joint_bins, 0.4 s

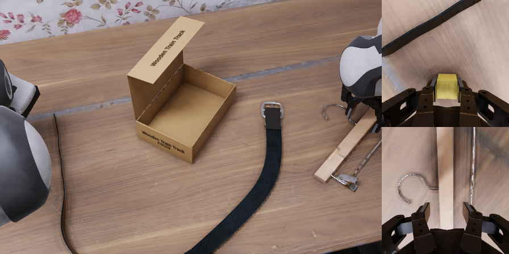R joints -22 23 7 -124 -5 147 -1, 543 -399 60, -1 0 -100, -83 -56 1, 51. L joints 10 44 -2 -92 2 136 80, 688 344 29, 0 0 -100, -88 47 0, 27. Camera 20 115 871, 58 -14 -80, -24 -97 0

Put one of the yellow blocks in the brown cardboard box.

128 128 128 128 128 128 128 154 124 101 127 114 127 115 123 1
